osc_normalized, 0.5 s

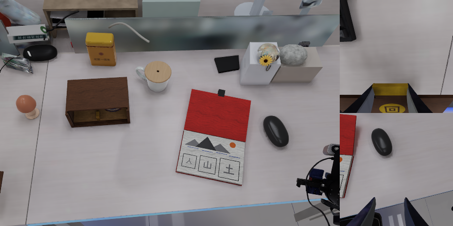R 233 -430 170, 63 -14 -77, -21 -98 0, 39. L 324 476 104, 2 2 -100, -3 -100 -2, 44. Camera 30 15 865, 49 -9 -86, -7 -100 7

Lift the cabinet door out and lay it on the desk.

[0.000, 0.000, 0.000, 0.000, 0.000, 0.000, 0.08, 0.003, 0.176, -0.278, -0.011, 0.190, -0.005, 1.00]
